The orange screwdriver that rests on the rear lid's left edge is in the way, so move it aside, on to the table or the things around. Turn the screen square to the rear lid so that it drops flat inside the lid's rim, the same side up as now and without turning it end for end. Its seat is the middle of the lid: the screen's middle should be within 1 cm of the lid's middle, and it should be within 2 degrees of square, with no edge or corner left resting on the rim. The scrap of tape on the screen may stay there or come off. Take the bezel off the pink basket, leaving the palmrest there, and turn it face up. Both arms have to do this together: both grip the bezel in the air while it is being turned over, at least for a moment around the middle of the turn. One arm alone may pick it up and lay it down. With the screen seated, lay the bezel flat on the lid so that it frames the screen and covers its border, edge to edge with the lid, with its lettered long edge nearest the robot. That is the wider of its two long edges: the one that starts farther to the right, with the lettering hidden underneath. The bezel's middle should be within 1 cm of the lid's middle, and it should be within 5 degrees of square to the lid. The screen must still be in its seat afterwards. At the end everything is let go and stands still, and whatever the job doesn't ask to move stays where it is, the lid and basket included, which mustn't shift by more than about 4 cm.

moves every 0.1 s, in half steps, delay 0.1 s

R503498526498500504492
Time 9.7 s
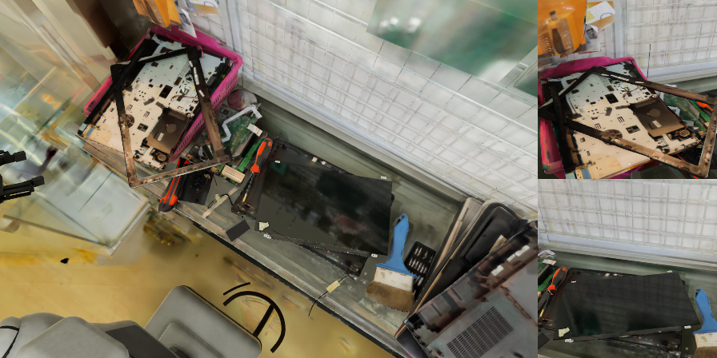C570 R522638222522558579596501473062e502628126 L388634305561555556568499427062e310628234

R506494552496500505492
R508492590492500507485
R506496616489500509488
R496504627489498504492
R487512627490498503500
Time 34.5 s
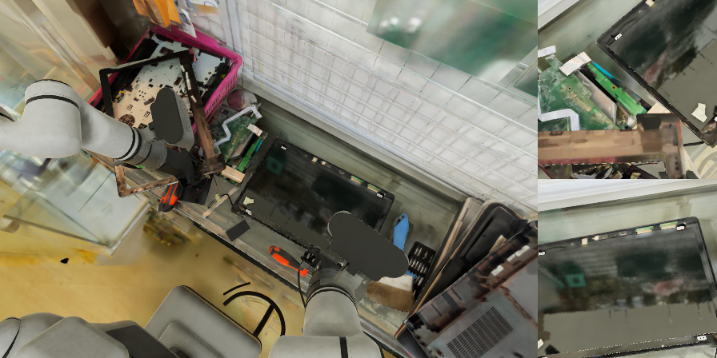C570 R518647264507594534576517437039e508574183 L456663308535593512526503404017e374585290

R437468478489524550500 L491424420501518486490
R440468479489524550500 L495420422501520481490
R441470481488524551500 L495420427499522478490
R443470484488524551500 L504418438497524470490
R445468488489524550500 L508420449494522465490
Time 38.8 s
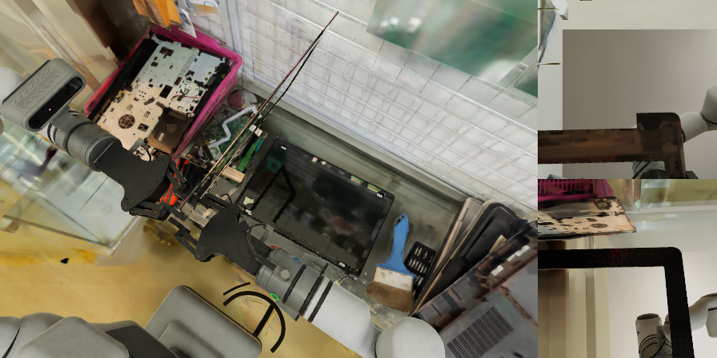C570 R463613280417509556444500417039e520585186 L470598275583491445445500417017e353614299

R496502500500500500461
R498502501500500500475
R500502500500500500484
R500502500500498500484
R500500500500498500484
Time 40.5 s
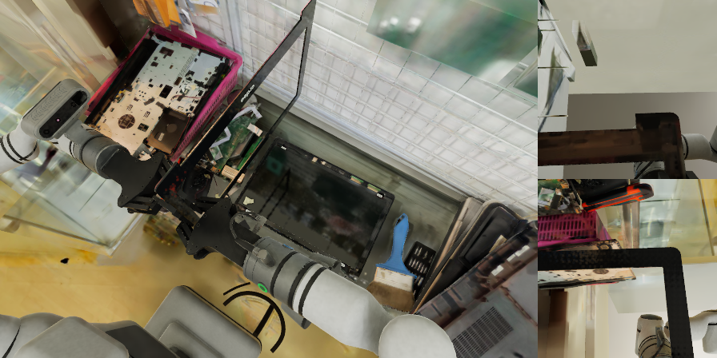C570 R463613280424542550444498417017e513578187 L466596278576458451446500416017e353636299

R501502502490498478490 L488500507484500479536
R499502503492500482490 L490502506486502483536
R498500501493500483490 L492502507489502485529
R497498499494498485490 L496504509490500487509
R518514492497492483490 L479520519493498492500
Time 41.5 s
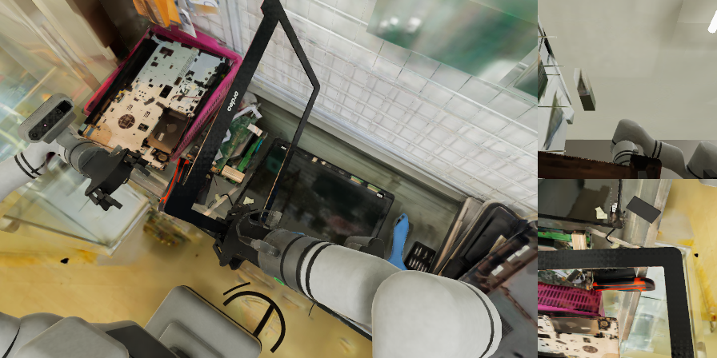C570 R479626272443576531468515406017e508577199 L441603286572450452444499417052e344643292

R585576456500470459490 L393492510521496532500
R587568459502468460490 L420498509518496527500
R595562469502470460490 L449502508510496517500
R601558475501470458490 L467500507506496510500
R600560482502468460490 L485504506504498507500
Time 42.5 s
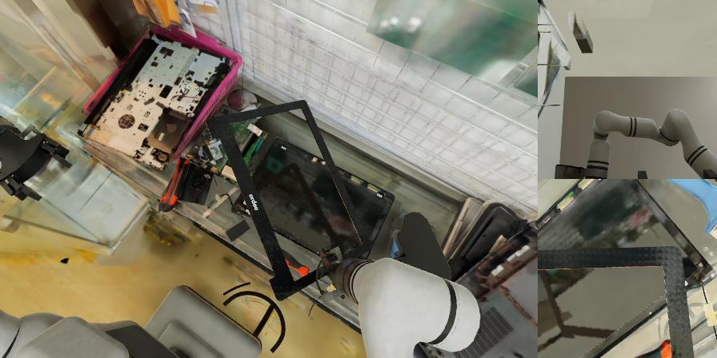C570 R528661263497598519545518413017e511580199 L421601287580472448445499416052e329624285

R586576541507462468490
R583576552506460471490
R580578560507458473490
R581578562507458473490
R566564547504468479490
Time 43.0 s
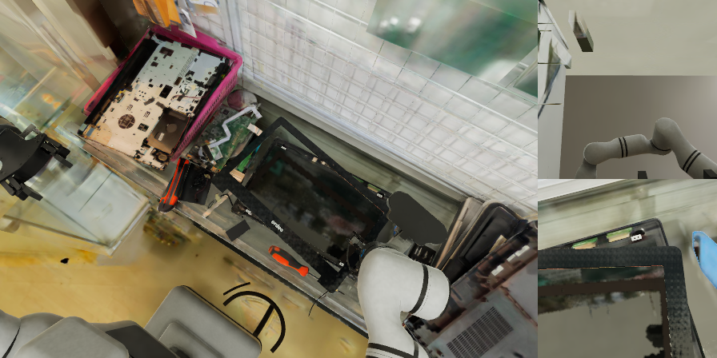C570 R550680277515595528579506438017e516588205 L421601287581472448445499416052e329624285

R551550538503478485490 Le500488500
R532534528503486489490 Le500488500
R521524516503490494490 L499496498
R509510508501494497490
R505504501
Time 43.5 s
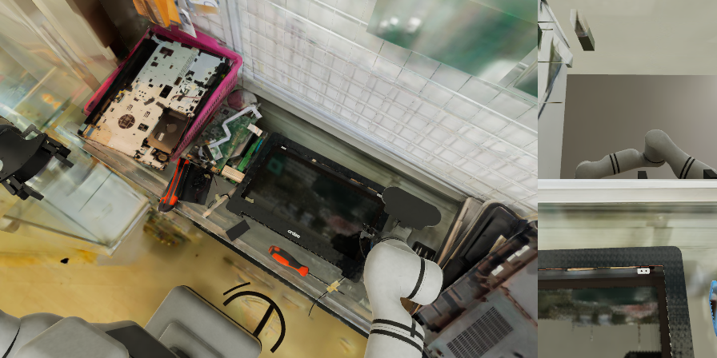C570 R558687283519593532586500449017e519595209 L421602287581472448446498416052e329622285

hold
hold
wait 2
R504506502
R509514504
R506518503
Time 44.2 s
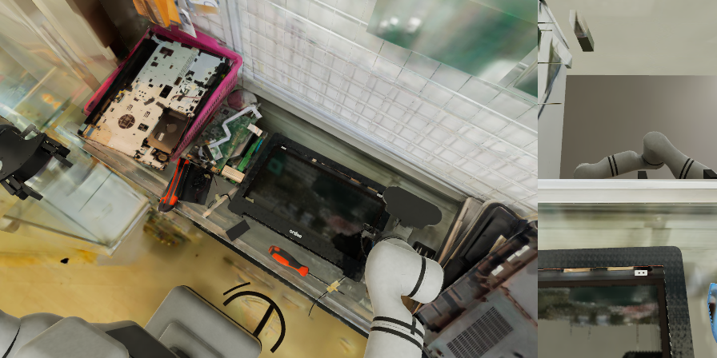C570 R559689284519593532586499449017e519597210 L421601287581472448445499416052e329622285

R501518502
R499512503
R500508500
R500504500499500498514
R500502500499500498514
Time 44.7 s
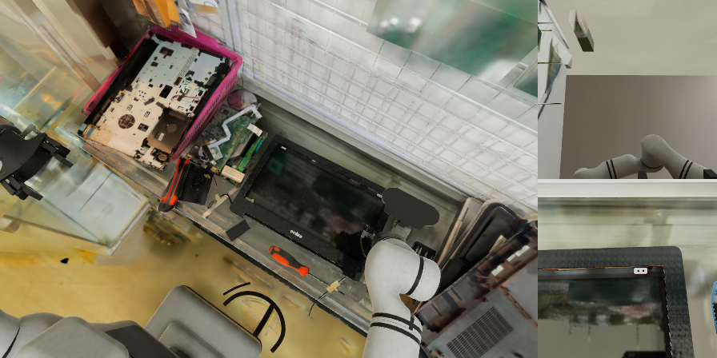C570 R559691284520593532586499449018e520598211 L421601287581472448445499416052e329622285

R500502500500500500511
hold
hold
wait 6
R497474495
R496446493
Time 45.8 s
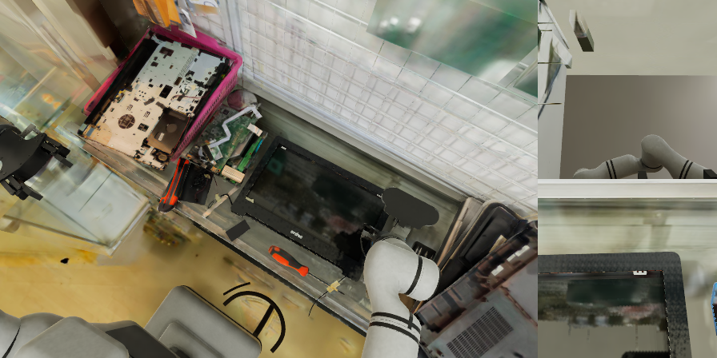C570 R559691283519593531586499449029e519596209 L421601287581472448445499416052e329622285

R482412476
R467394454
R471406450
R479428459
R483456470
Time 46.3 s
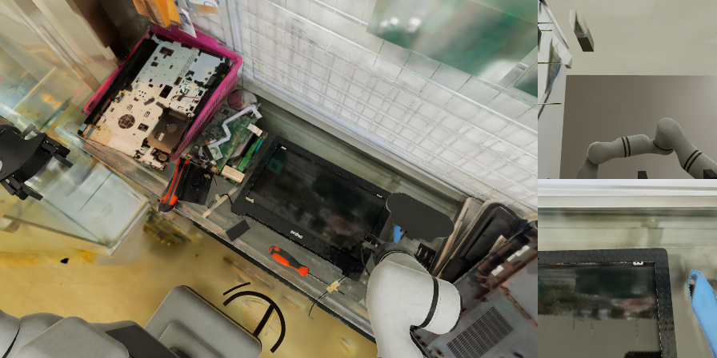C570 R552670273519593532586499449029e516585199 L421601287581472448445499416052e329622285

R490468483
R495484491
R499494498
hold
hold
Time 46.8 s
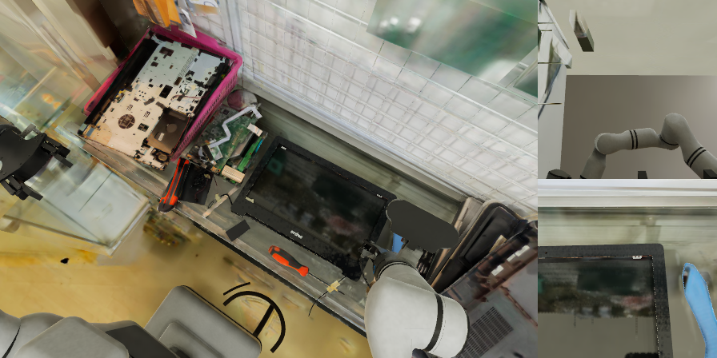C570 R551667271519593532586499449029e515582195 L421601287581472448445499416052e329622285

hold
hold
hold
hold
hold
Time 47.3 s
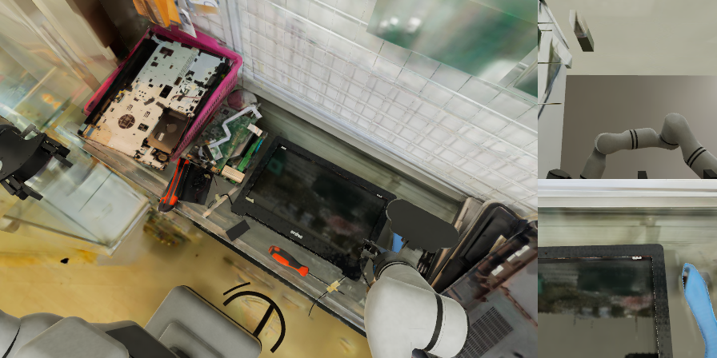C570 R551666271520593532586499449029e515582195 L421601287581472448445499416052e329622285

hold
hold
hold
hold
hold
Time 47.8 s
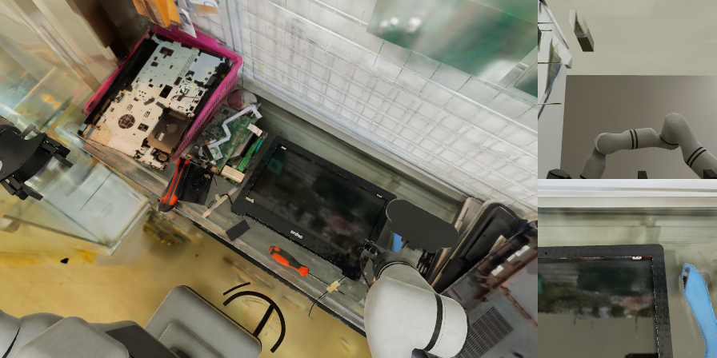C570 R551666271520593532586499449029e515582195 L421601287581472448445499416052e329622285

done
